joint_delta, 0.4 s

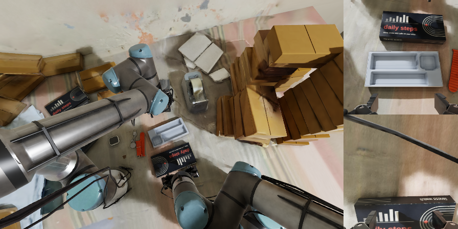R joints 148 -111 153 -147 -102 34, 92 -7 65, 31 11 -94, -39 92 -2, 87. L joints 54 -85 120 -113 -111 -62, 351 94 98, -37 -18 -91, -47 88 1, 87. Camera 81 2 761, 37 5 -93, 7 -100 -3

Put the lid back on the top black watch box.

R523513510487501509499 L500500500500500500501
